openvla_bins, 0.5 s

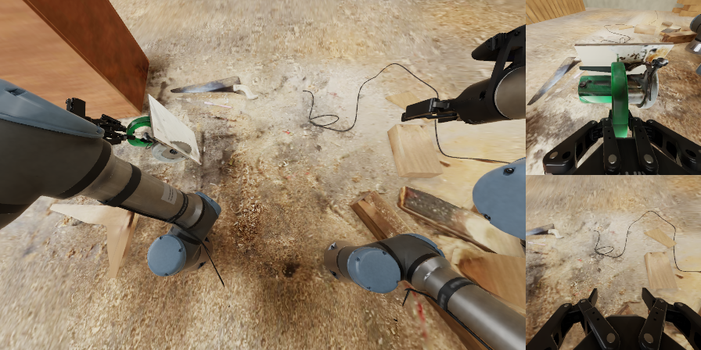R 400 -144 418, 5 -12 99, 100 6 -4, 87. L -540 -167 677, 68 3 73, 34 88 -34, 31. Camera 765, -2 -35 -93

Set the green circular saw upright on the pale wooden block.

128 128 128 128 128 128 255 145 118 117 128 128 128 1
